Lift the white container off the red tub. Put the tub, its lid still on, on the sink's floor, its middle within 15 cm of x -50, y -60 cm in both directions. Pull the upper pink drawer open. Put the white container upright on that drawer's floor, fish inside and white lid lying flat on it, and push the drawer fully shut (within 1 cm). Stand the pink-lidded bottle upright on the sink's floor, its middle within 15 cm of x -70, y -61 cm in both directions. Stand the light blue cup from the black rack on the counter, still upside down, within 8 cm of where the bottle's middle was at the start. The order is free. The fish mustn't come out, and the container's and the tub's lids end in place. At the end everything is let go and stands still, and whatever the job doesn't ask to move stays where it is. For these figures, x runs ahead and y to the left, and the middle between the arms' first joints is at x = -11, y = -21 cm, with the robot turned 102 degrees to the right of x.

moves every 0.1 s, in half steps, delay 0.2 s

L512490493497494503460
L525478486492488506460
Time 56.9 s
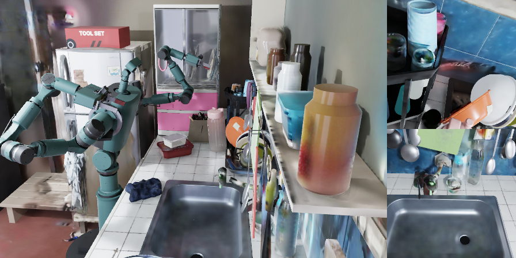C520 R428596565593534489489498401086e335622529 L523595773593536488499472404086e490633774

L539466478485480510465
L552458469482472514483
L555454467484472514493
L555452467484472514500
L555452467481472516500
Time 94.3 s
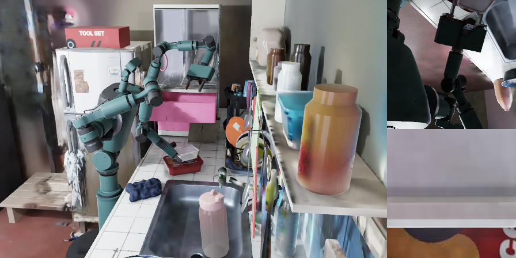C520 R477698679556576534552500414082e450584612 L496620730460575448579500438085e453565776

R494400529502458501490
R490390530501460498490
R487388534501464498490
R490386535502478499490e389426505
R492388535501490498490e356430548
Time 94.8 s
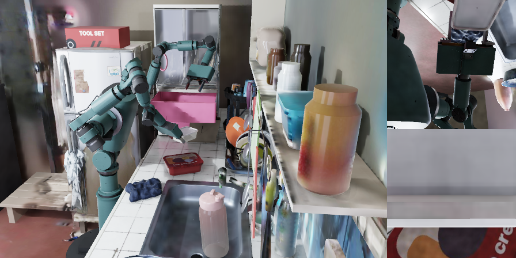C520 R476672688541576550577500436082e432567604 L496620730460575448579500438085e453565776

R492388537
R492388535501500498490
R493402531e364494581
R494414529499502498490e394506570
R496438522
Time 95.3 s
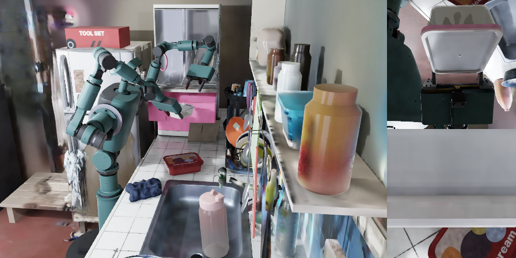C520 R474643697539575553580501440082e400555614 L496620730460575448579500438085e453565776

R499460512
R498482506
R499496502
hold
hold
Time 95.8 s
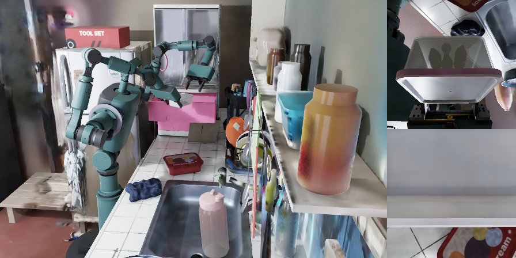C520 R473633701540575552579500439082e388555622 L496620730460575448579500438085e452565776

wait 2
L495514495
L491530489
L485542486
L483548485
L486542484
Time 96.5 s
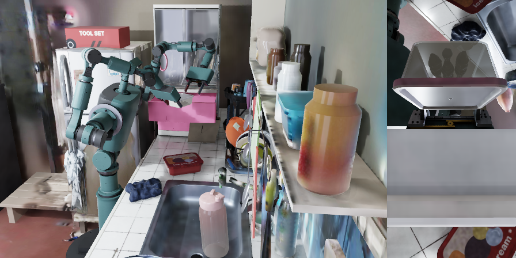C520 R473634701540575552579500439082e387555622 L494625728459575448579500439085e451565775

L485536486
L485522486
L486508484
L488502482
L488502482
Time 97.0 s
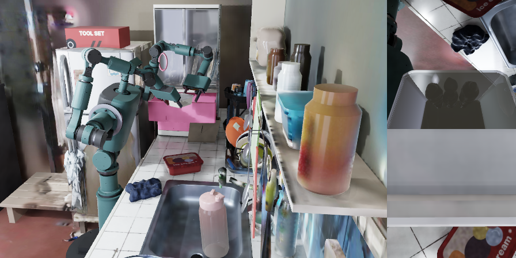C520 R473634701540575552579500439082e387555622 L490633724459575448579500439085e448564771

L488502484
L488502484
L492500492500500500460
L499500498500500500460
L500500500500500500460
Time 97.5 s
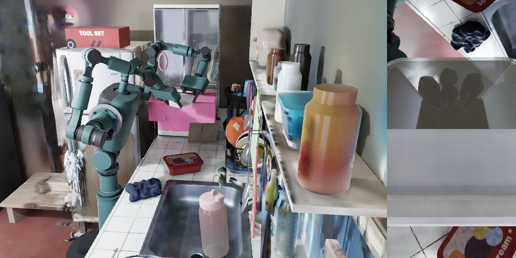C520 R473634701540575552579499439082e387555622 L488634720460575448579500438083e446563769

L500500500500500500460
L500500500500500500460
hold
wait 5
R500500500500500500514
R500500500500500500505
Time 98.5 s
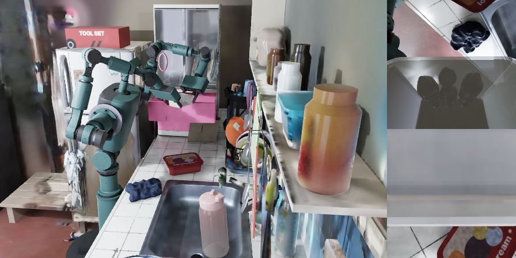C520 R473634701540575552579499439082e387555622 L488633720460575448579500438082e446563768

hold
hold
hold
hold
hold
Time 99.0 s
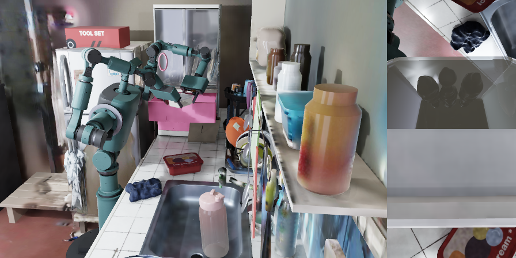C520 R473633701540575552579500439088e387555621 L488633720460575448579500438082e446563768

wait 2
R489500487
R479500471
R480510459500502508460
R484522452502504515460
R505548445504508532465 L514494508500504500490
R522572442504512547482 L529486516500508500490
R532586436504514553492 L544480537500520500490
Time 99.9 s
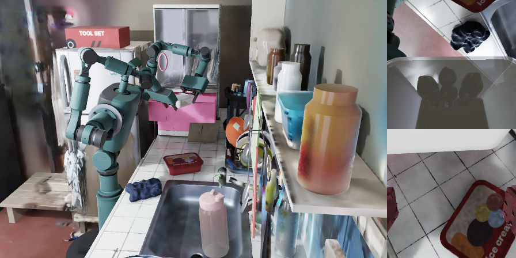C520 R470639690532579552576511436044e392555614 L489633720459575449578499437082e449565770

R533592434505512557500 L556474555500530500490
R533594434512512555500 L523490568499544502490
R533594434517514550500 L487506577499556502490
R534592435525514546500 L475506576501558502490
R538590436532516544500 L475506576502556501490
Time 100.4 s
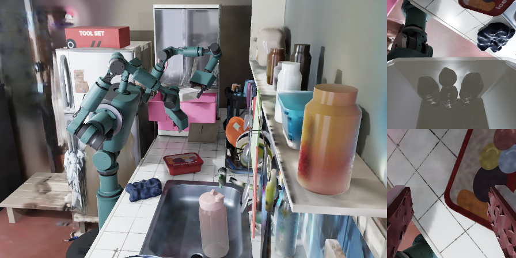C520 R479663672496582558552551431038e426565602 L495629736444575466551500414082e462573775

R538592436539518540500 L474506578500556500490
R538592438542518536500 L474504578500558500490
R534582445539518531500e579632418 L474504578502558501490
R530570452534514526500 L474504578502558501490
R520550464524510519500 L475504576500556500490
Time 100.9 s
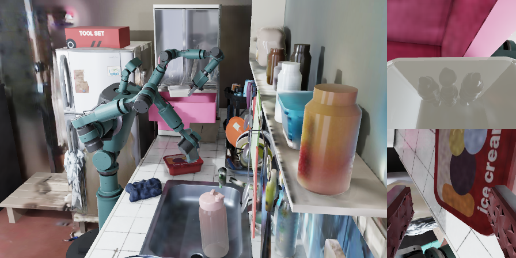C520 R490687655483552583519585451038e455591579 L488631757434575502497499400082e464574777

R513534477515508512500 L476506574501554498490
R507514491509504507500 L486532560502538499490
R501504498 L493556550502524499490
L496572536500512500490
L501578525
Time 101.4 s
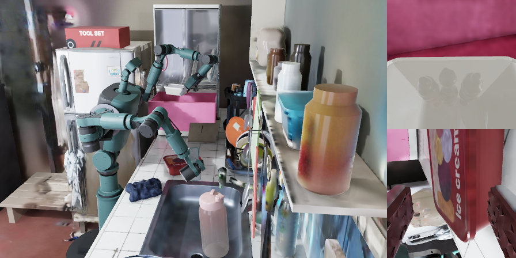C520 R493695650483539591507592462038e462608571 L483639775441575529456500410082e460569781

L502582521
L502582523
L503568519e526522520
L500552515e522518518
L501540511
